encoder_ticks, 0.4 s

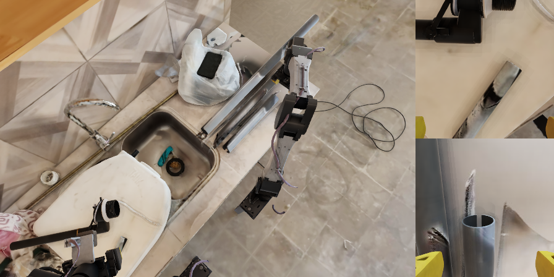R joints -59 127 116 -73 5 30, 222 -632 121, -1 -14 -99, -100 -1 1, 61. L joints 27 81 93 -90 20 59, 255 294 275, 32 -21 -92, -56 -83 -1, 80. Camera 69 30 1071, 23 -25 -94, -74 -67 0
1373,3489,3373,1217,2105,2387,61,2352,2973,3101,1030,2277,2720,80

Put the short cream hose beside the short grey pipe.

1297,3396,3266,1274,2102,2255,62,2380,3006,3083,1006,2300,2889,75
